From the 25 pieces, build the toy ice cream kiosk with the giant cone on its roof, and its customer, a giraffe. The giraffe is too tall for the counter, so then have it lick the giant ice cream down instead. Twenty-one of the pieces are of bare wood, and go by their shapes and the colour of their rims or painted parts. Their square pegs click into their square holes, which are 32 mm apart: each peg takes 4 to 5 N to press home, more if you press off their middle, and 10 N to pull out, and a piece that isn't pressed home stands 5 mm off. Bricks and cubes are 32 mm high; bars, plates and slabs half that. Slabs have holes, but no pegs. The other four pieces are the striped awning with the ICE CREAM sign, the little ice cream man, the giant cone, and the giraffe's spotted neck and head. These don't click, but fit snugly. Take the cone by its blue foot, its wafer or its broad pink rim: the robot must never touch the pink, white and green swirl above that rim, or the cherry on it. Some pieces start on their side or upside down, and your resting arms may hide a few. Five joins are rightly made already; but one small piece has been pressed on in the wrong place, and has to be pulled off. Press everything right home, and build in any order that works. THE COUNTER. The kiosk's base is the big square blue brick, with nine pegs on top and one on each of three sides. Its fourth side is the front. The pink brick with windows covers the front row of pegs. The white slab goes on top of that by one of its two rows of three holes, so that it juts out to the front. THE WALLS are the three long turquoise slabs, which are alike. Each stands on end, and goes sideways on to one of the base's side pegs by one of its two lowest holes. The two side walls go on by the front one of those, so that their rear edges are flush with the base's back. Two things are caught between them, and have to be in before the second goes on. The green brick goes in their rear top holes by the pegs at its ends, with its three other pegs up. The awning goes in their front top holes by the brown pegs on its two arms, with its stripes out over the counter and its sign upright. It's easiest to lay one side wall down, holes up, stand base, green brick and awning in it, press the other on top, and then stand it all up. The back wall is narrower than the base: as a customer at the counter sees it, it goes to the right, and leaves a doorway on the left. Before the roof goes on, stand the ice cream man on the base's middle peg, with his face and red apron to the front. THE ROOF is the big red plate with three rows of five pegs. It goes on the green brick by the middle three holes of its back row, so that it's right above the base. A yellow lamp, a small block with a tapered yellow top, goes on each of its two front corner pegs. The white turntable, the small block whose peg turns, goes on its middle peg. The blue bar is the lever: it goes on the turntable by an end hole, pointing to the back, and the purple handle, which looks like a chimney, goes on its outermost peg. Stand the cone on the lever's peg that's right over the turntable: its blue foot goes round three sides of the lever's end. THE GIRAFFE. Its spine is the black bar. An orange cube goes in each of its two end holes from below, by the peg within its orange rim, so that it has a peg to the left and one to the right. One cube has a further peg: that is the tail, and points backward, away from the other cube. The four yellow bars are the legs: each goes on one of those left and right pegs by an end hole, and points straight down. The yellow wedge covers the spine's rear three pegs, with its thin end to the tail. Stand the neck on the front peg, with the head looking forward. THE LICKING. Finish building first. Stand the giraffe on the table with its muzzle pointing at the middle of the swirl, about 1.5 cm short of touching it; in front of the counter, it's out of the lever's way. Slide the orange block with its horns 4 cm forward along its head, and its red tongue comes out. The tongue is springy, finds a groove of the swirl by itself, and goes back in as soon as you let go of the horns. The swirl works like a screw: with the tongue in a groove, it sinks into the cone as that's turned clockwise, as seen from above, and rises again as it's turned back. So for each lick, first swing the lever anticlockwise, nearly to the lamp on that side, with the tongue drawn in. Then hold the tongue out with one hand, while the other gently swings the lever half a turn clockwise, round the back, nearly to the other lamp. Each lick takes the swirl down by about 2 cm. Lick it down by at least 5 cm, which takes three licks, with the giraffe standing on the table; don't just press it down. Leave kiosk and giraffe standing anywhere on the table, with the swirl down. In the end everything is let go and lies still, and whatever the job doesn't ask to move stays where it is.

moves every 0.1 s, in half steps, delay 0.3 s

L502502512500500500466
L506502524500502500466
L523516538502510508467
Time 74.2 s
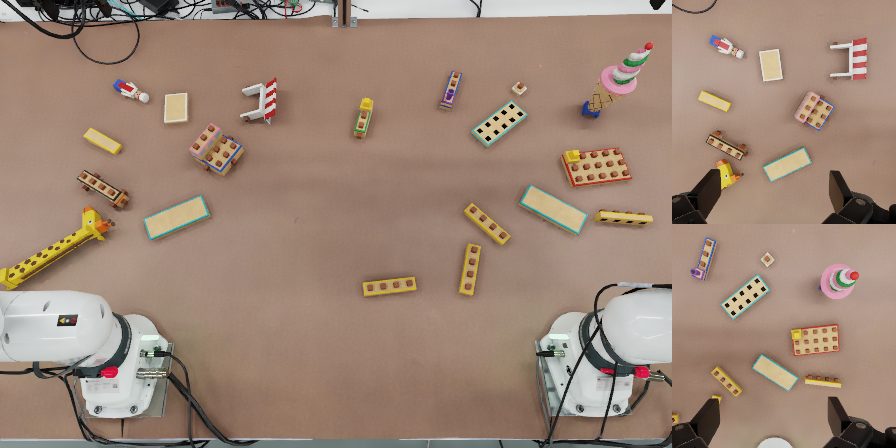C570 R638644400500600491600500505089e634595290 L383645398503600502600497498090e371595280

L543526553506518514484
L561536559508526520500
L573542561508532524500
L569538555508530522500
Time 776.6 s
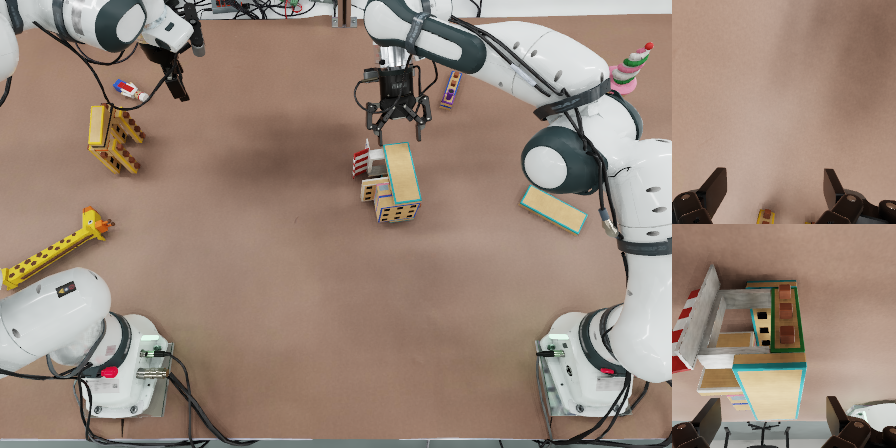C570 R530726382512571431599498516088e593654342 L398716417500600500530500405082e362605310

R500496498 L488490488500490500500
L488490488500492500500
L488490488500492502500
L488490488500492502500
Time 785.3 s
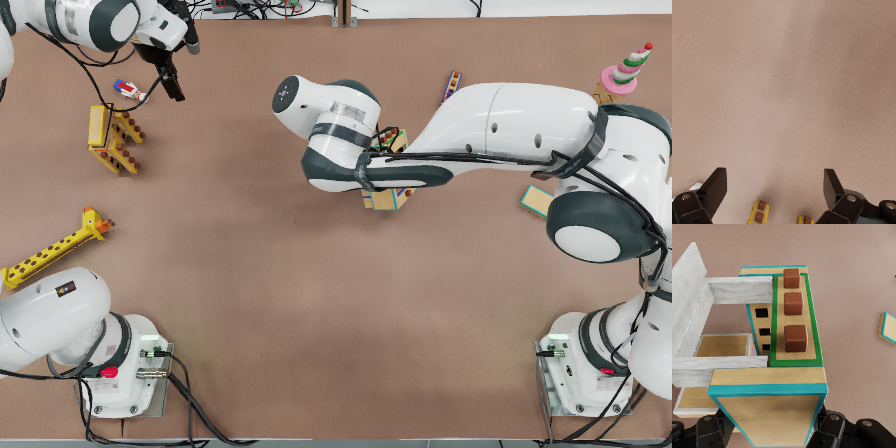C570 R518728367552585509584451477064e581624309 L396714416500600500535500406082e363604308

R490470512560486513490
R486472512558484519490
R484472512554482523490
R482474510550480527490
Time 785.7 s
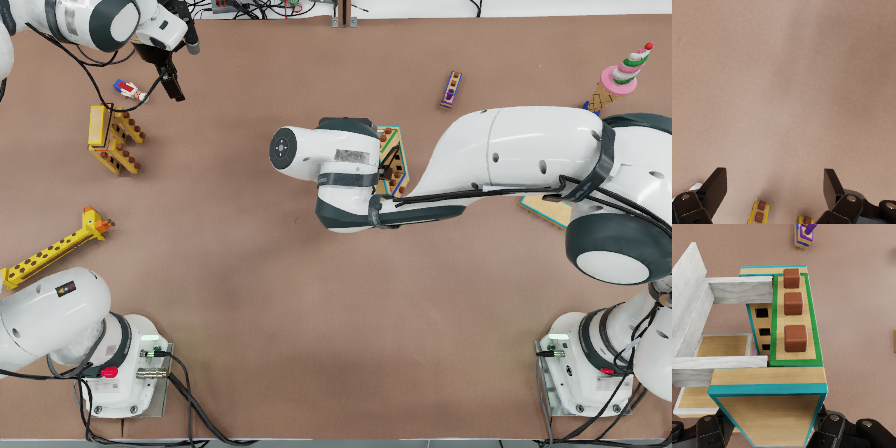C570 R515730366547581534588462471064e582619303 L396714416500600500535500406082e363604308

R480474510546478531490
R482472510540478531490
R482472512534478531490
R484468514528482526490
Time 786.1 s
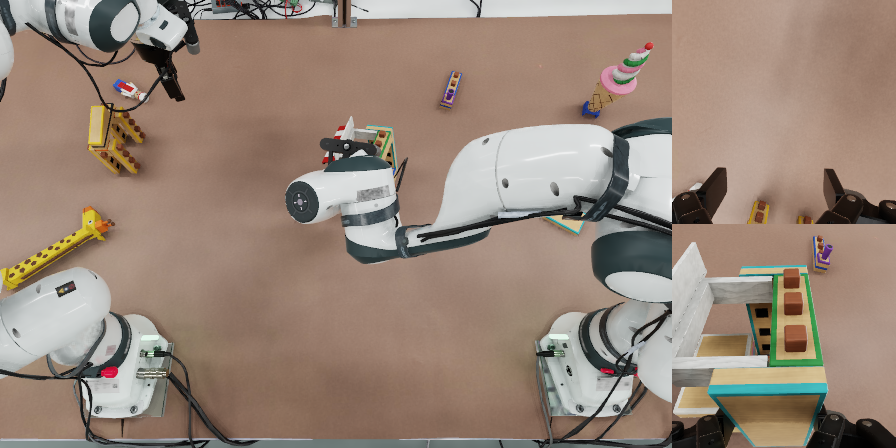C570 R512733365532577555594479474064e585614298 L396714416500600500535500406082e363604308

R484466516526484524490
R484466516520490516490
R482468516518494512490
R478468518516498508490
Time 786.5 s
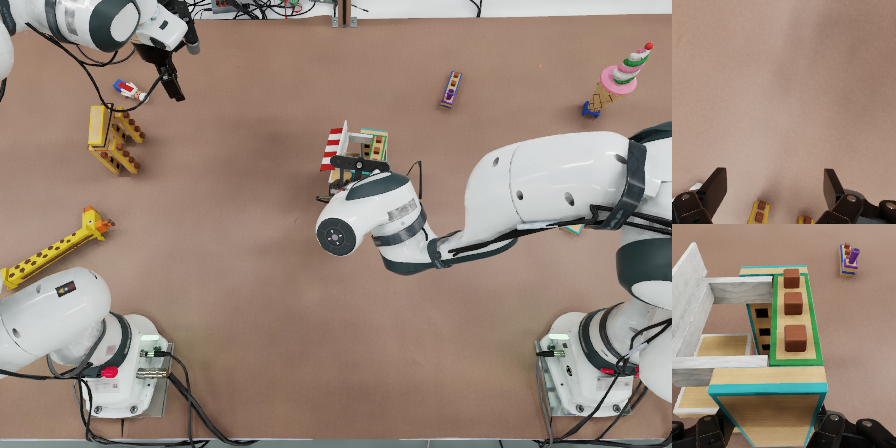C570 R511736364516575564598494483064e589611295 L396714416500600500535500406082e363604308

R476466522516498506490
R476468524516500506490
R476472526516500506490
R476476526514500506490
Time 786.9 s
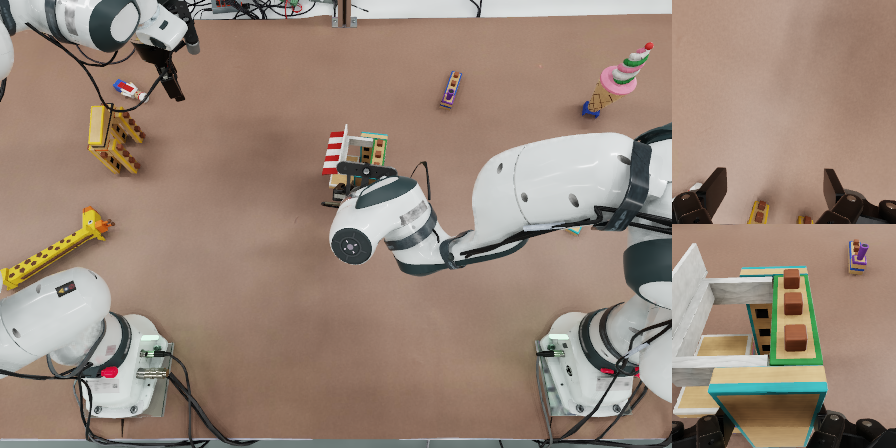C570 R511738363512574566599497485064e590610295 L396714416500600500535500406082e363604308

R476476526514500506490
R474474528514500506490
R474472528514500504490
R474472528514500504490
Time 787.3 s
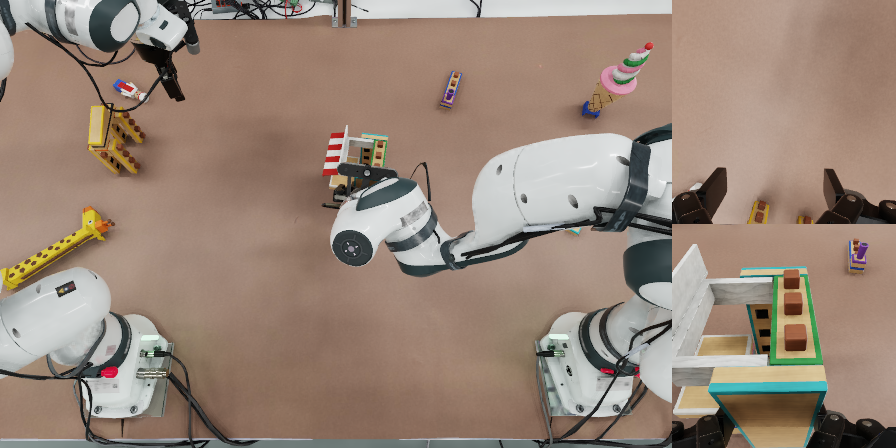C570 R512738363512574566599497485064e590610295 L396714416500600500535500406082e363604308

R474472528514500504490
R474472528514500504490
R474472528514500504490
R474472528514500504490
R474474524514500504490
R480480518510500502490
R488488510506500500490
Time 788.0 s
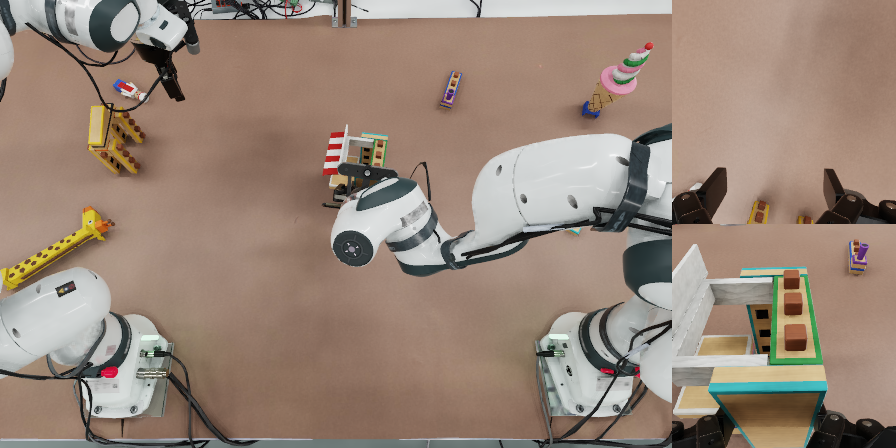C570 R511737364511573567599498485064e589610295 L396714416500600500535500406082e363604308

R496494508
R498494508
R498494508
R498494506
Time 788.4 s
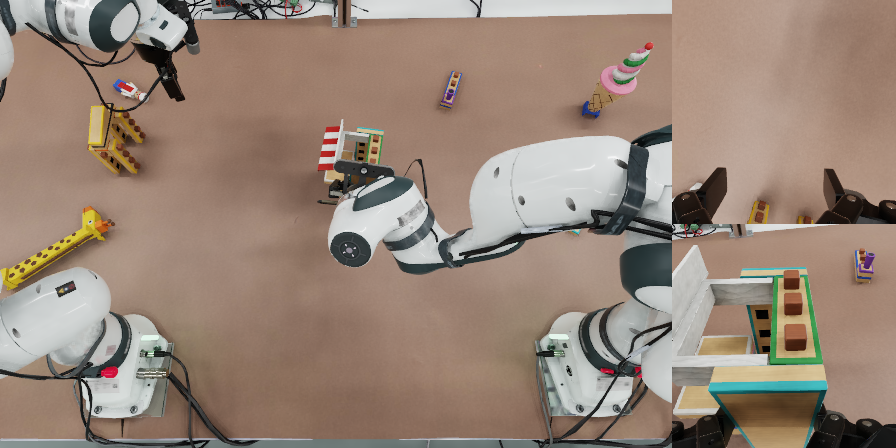C570 R509735365510572569599500486064e589610294 L396714416500600500535500406082e363604308

R498494506
R498500506510502498490
R496508506514502498490
R498514506514502498490
R496518504510502498490
R496514506506502498490
R496508510
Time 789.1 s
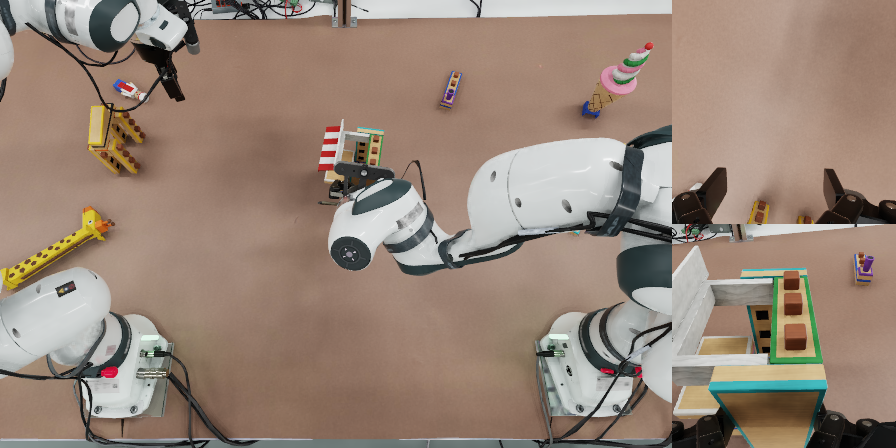C570 R509737365510569572599501486064e587611294 L396714416500600500535500406082e363604308

R498500512
R498498510
R500498508
R500500506
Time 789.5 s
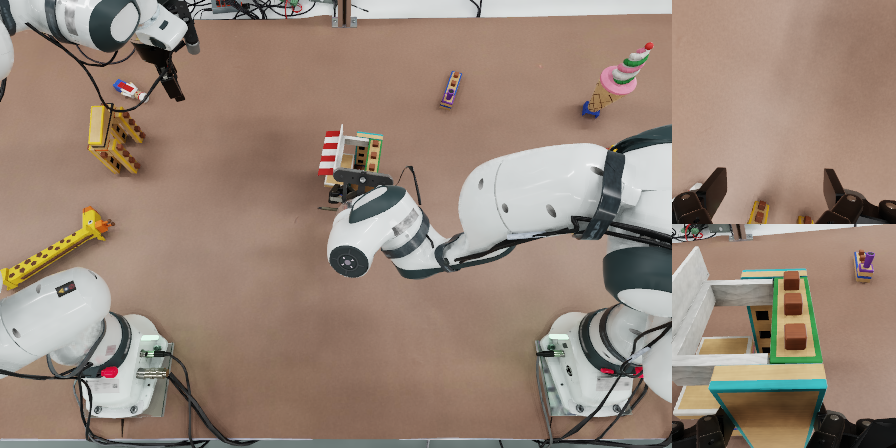C570 R508740365510568572599500485064e585613294 L396714416500600500535500406082e363604308

R500500506
R500502506
R500502506
R500504506
R500504506
R500504506
R500504506502500500518
R500504506502500500518
R500504504502502500518
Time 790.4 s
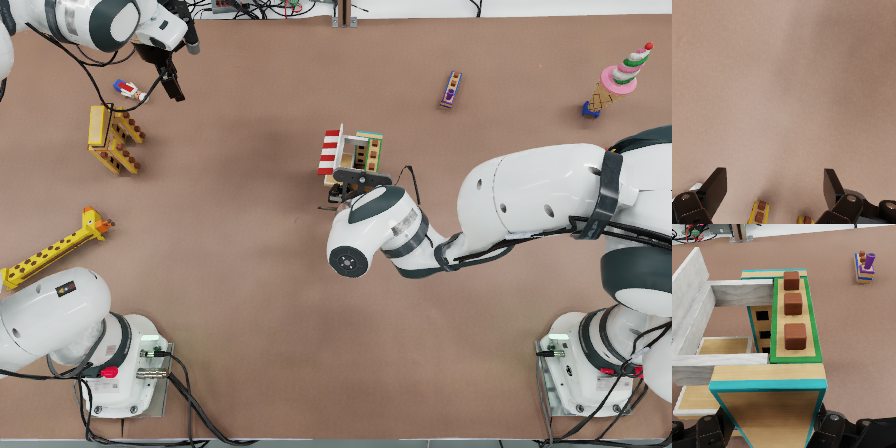C570 R508740365510568573599500486064e585613294 L396714416500600500535500406082e363604308

R500504504502502500514
R502508498
R504512496
R506514494
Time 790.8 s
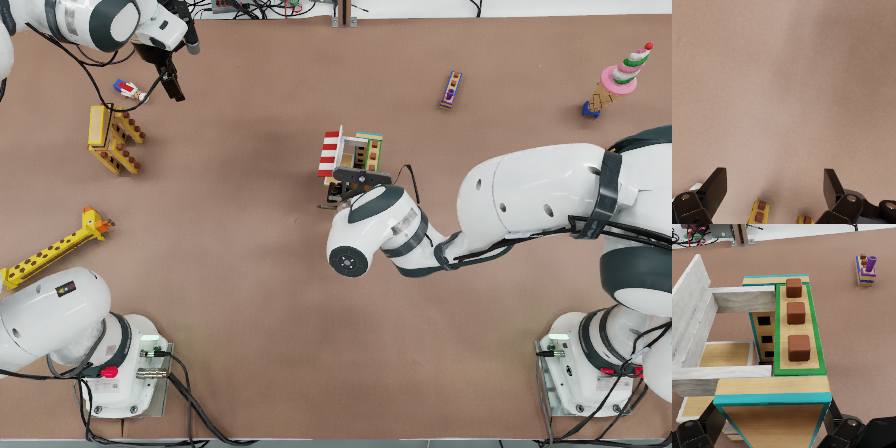C570 R508739367510567574599501485082e585613294 L396714416500600500535500406082e363604308

R506516494
R506516494
R506514494
R506512496
R506510492
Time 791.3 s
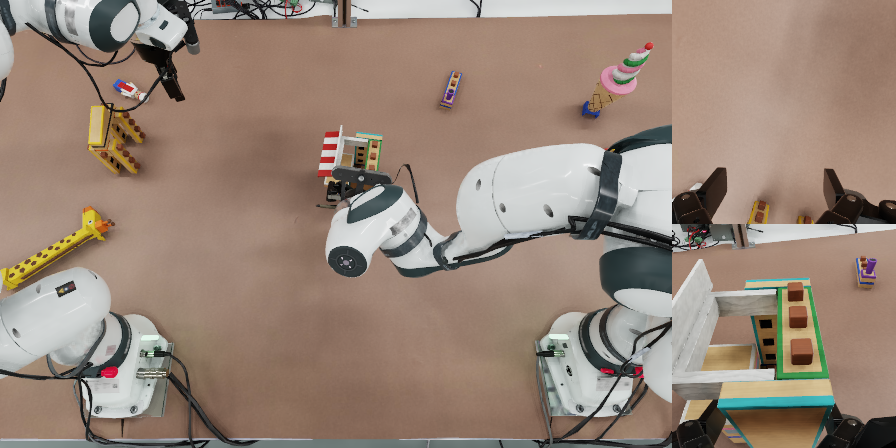C570 R507739367510566574599502485082e585613294 L396714416500600500535500406082e363604308

R504506490
R504500484
R504494478
R503484468
R503474458
R505468452
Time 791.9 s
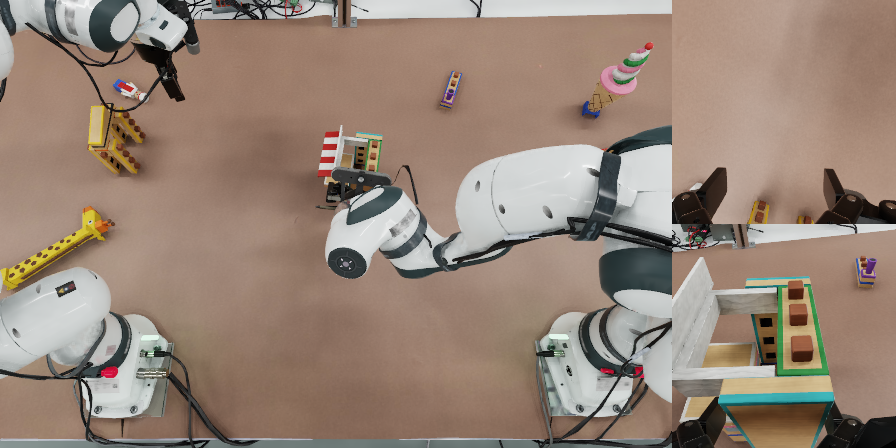C570 R507739366510566574599501486082e585613294 L396714416500600500535500406082e363604308

R509466448494502498500
R521448454494502498506
R535428461492502498506
R556400473486500482506
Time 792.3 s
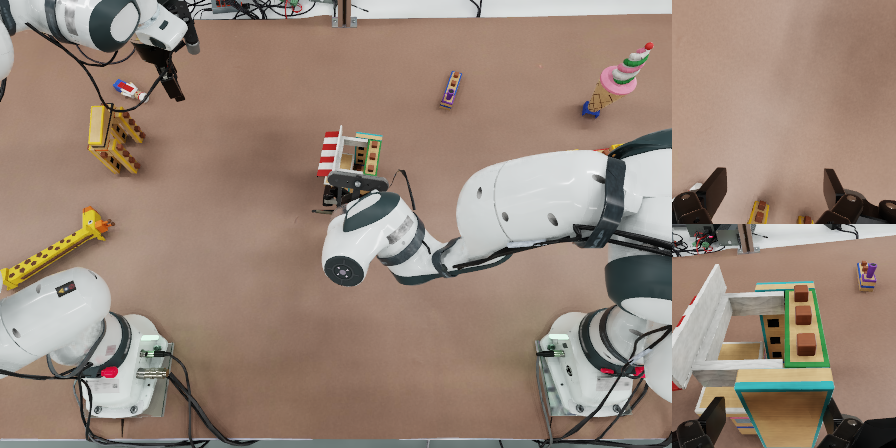C570 R505735362509565576599502486082e586611292 L396714416500600500535500406082e363604308

R574378481481498466500
R584370493477496456500
R584372499473496454500
R582390509469494453500
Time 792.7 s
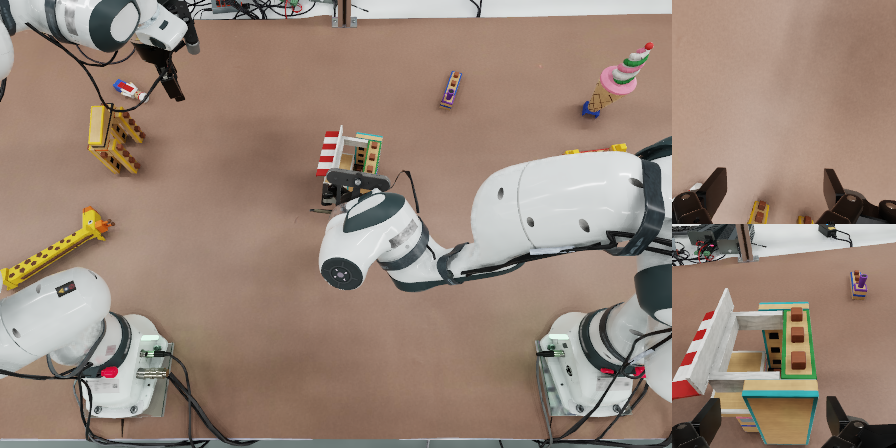C570 R508722360513565575599497485088e592607289 L396714416500600500535500406082e363604308

R576406517467494453500
R572426523463494453500
R568438525461494455500
R568450523457492457500
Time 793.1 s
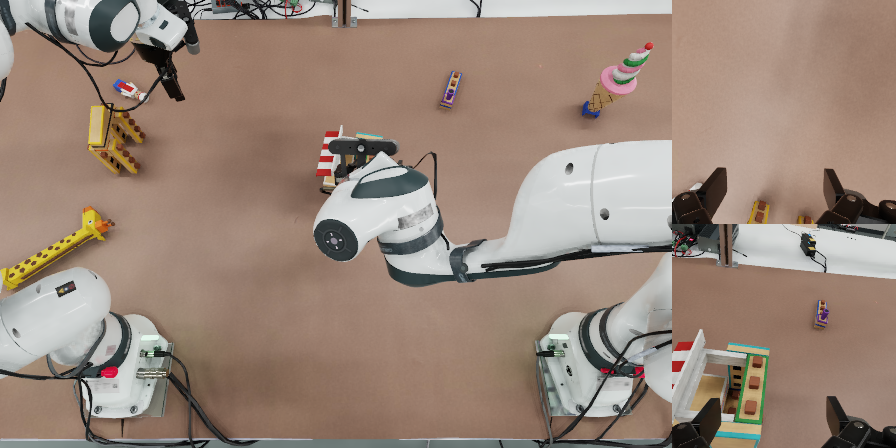C570 R519701363528567568595472488088e602601286 L396714416500600500535500406082e363604308

R570456521455492461500
R576462519453492463500
R580466517453492465500
R558480507462492477500
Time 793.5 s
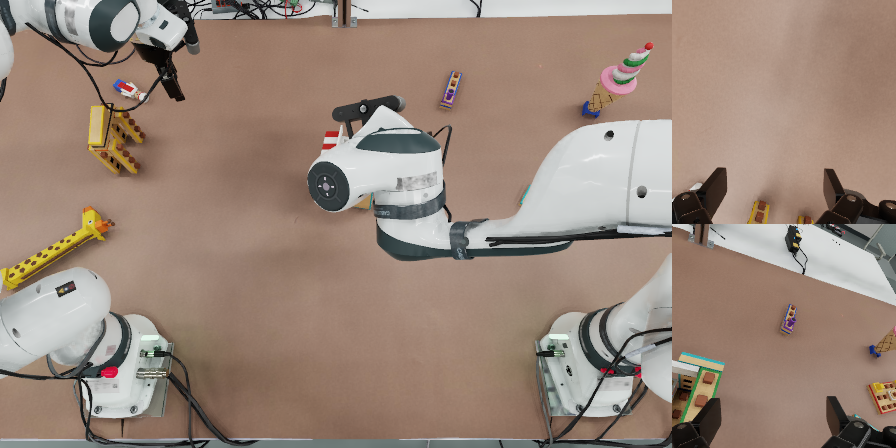C570 R530691369543569558587450495088e605600287 L396714416500600500535500406082e363604308

R560486505460492479500
R568490503456492479500
R556494497462494483500
R562496505458494485500
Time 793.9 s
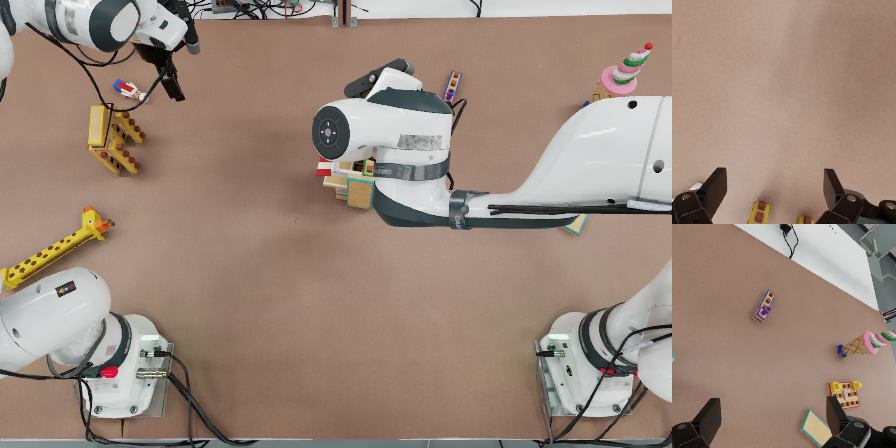C570 R540685374553570549578437506088e606600289 L396714416500600500535500406082e363604308

R570500507454492483500
R556502503460492489500
R562508507456494489500
R568512507452492489500
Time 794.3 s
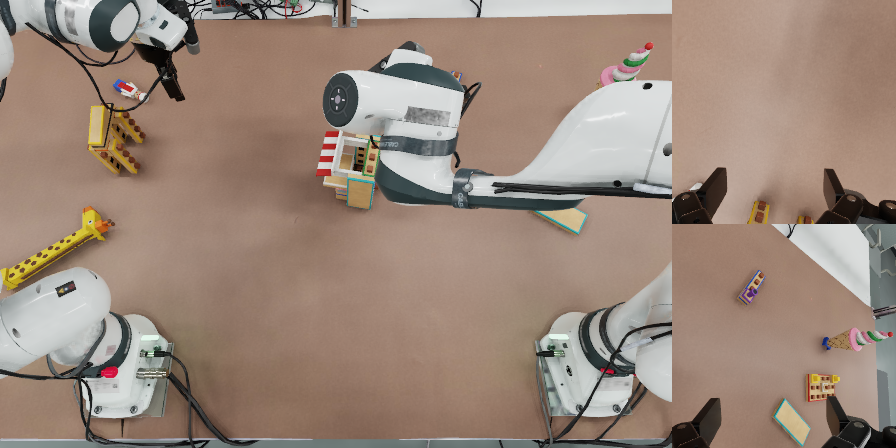C570 R550683377560570539570431518088e607600291 L396714416500600500535500406082e363604308

R554512503458494491500
R558520507456494493500
R564526505454492495500
R552528503458492497500
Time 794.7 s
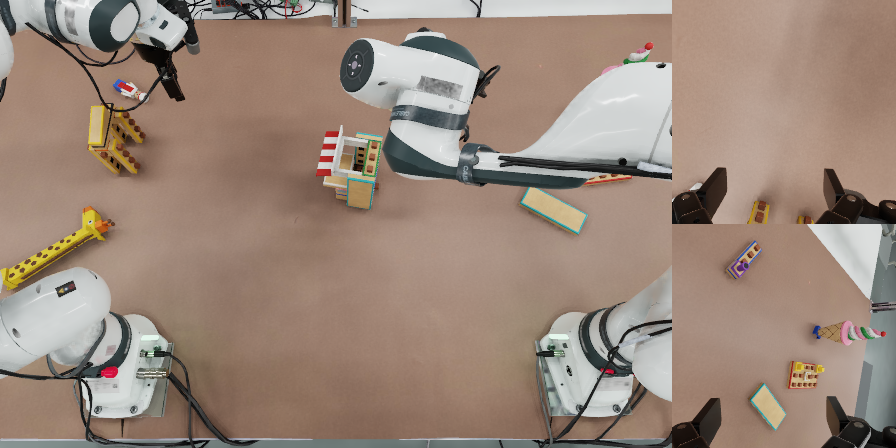C570 R561683380565571528564430531088e608600292 L396714416500600500535500406082e363604308

R560536501456494497500
R568544495454494497500
R564548493456494497500
R568554489456494501500
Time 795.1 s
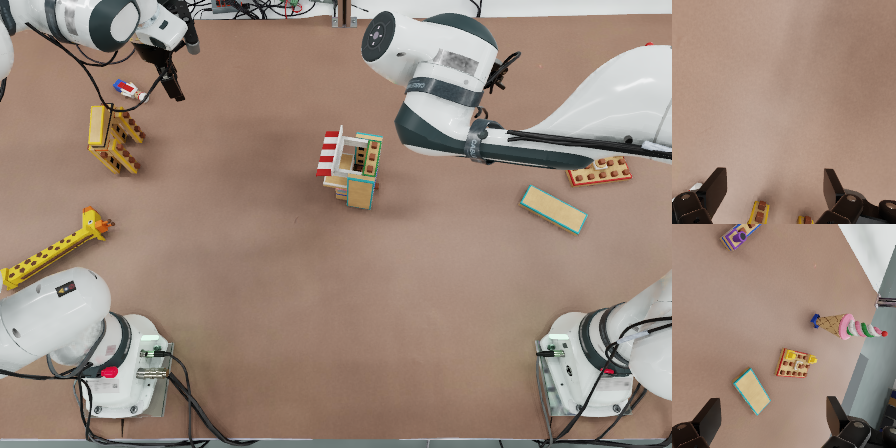C570 R570684383567572518560433543088e609600294 L396714416500600500535500406082e363604308

R572558483454492503500
R572560481454492503500
R574564477456492505500
R570570475458492509500
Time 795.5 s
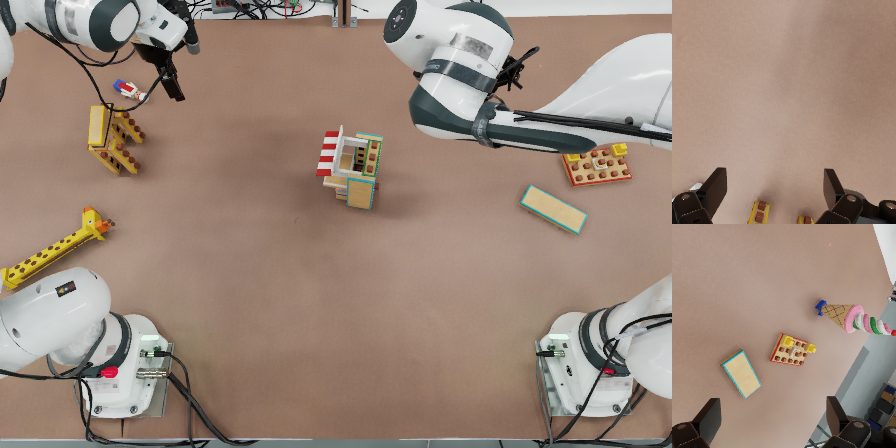C570 R582689384570572506557440555088e611600297 L396714416500600500535500406082e363604308

R568574473458494511500
R567578469460494513500
R565580465462494513500
R563580461464494515500
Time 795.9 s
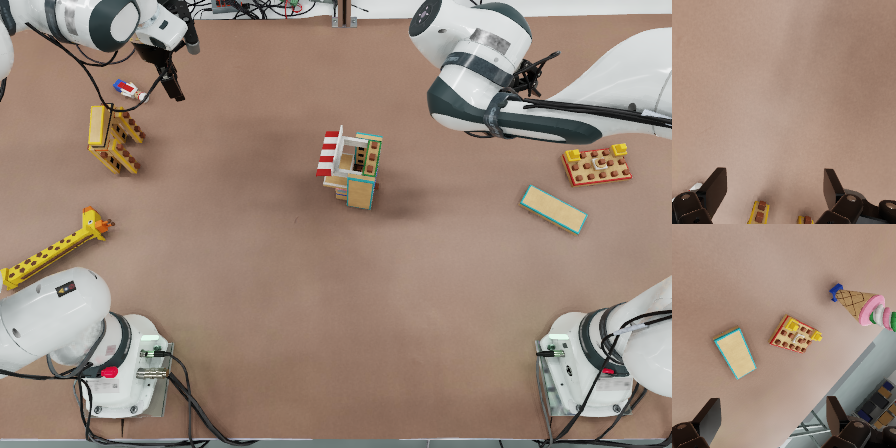C570 R594696382571571495555450567088e613600299 L396714416500600500535500406082e363604308

R557584457466494515500
R555586453466494517500
R551586453468494517500
R547588451470496518500
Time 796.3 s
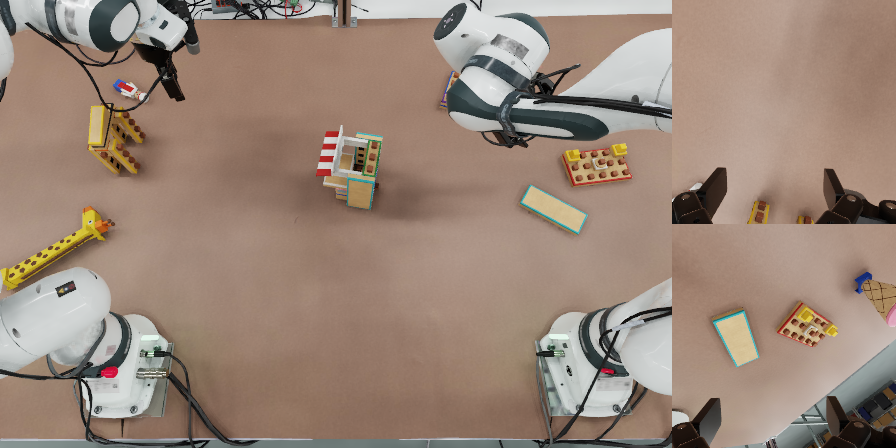C570 R606705379570570485555461574088e614600300 L396714416500600500535500406082e363604308

R545590451470496518500
R541592451472496518500
R537596453472496518500
R535600453472498520500
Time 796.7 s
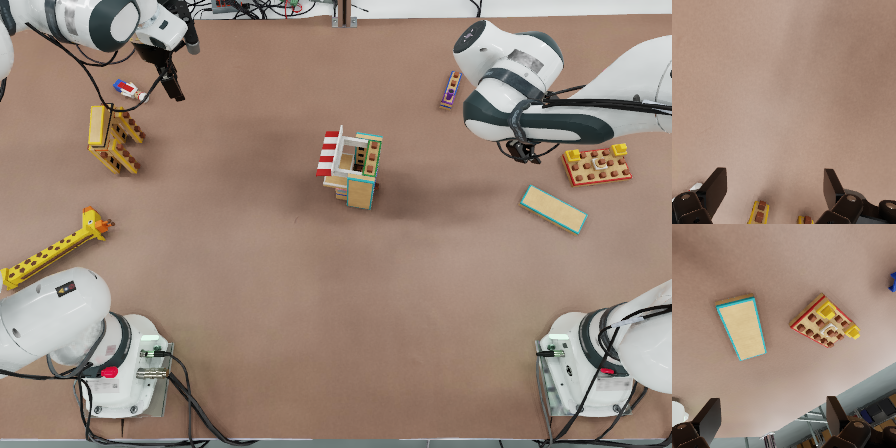C570 R615715374568570478554472580088e616601302 L396714416500600500535500406082e363604308

R533600455472498520500
R531602456474498520500
R527604458474498520500
R523600460476500520500
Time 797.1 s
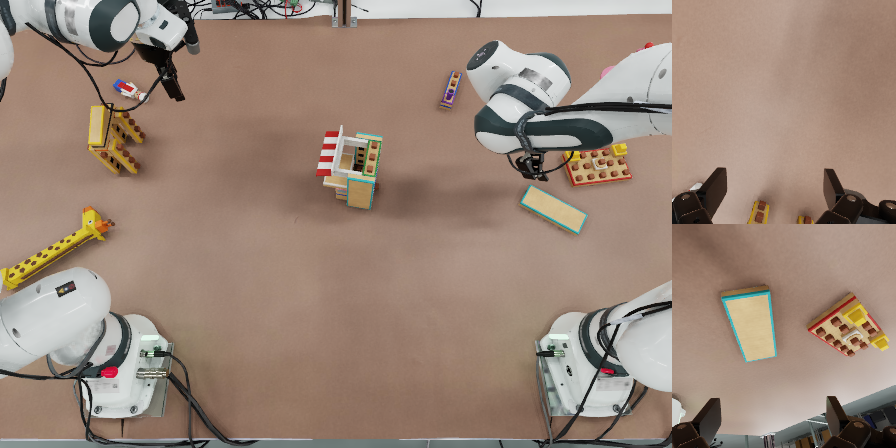C570 R622727368566569471553483583088e616602305 L396714416500600500535500406082e363604308

R513578466480500518500
R510568472486500514500
R504560474490502514500
R502554476492502512500
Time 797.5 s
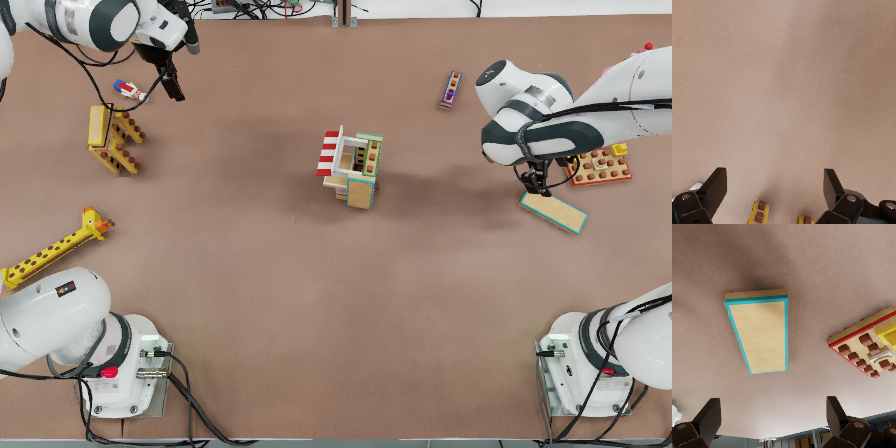C570 R628740364564569466553493585088e614605310 L396714416500600500535500406082e363604308

R504550476494502512500
R500538480494502512500
R500534480494502512500
R500532480496502512500
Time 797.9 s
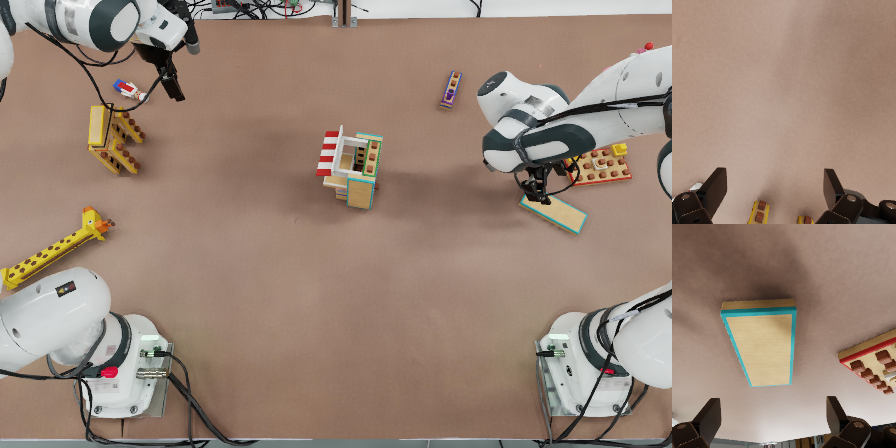C570 R630746363563569464553496585088e613607314 L396714416500600500535500406082e363604308

R502532480496502510500
R504534480496502510500
R502530482496502510500
R504528482496502510500
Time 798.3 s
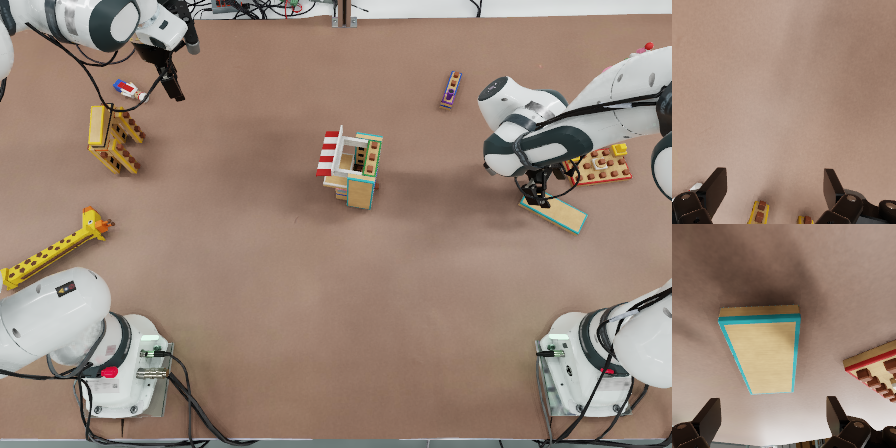C570 R630749362563569464553496585088e612608315 L396714416500600500535500406082e363604308

R504526482496502510500
R502524482496500508500
R500520484496500508500
R498518486496500508500
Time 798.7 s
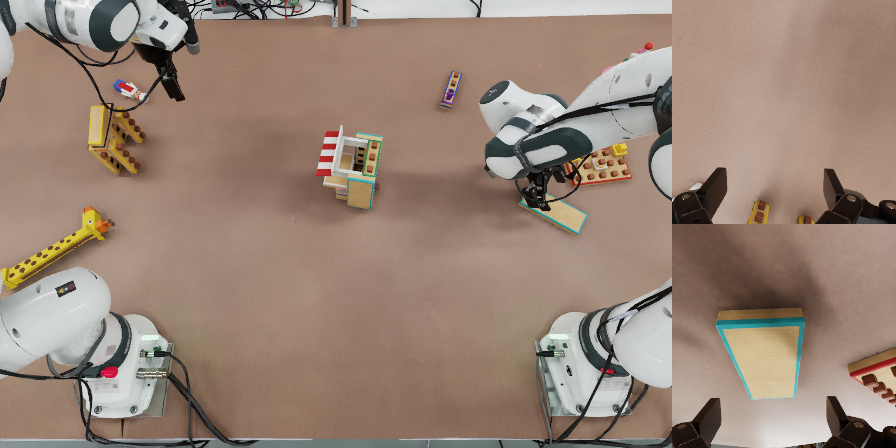C570 R631751361562569463553497585088e612608316 L396714416500600500535500406082e363604308

R498516488498500508500
R498516490498500508500
R498516490498500508500
R498516488498500508500
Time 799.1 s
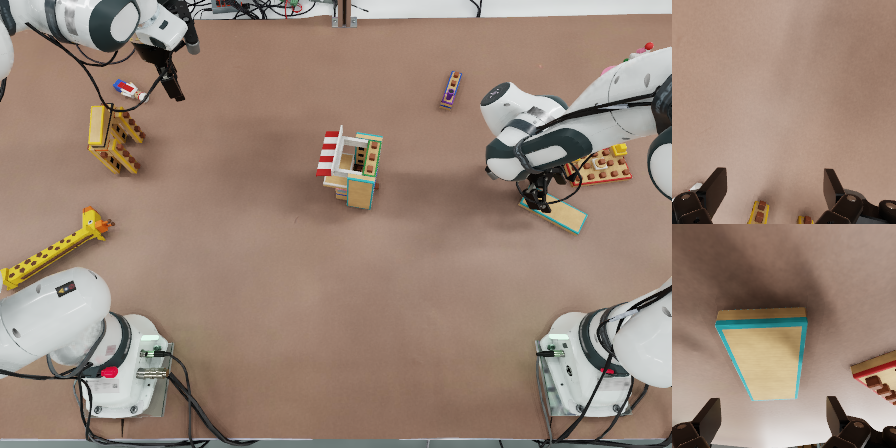C570 R632752360562569463553497585088e612609316 L396714416500600500535500406082e363604308

R498516488498500508500
R498516488498500508500
R498514488498500508500
R498514488498500508500
R500512490496500508500
R498510490496500508500
R498508492496500506500
R496508492496500506500
R496508492496500506500
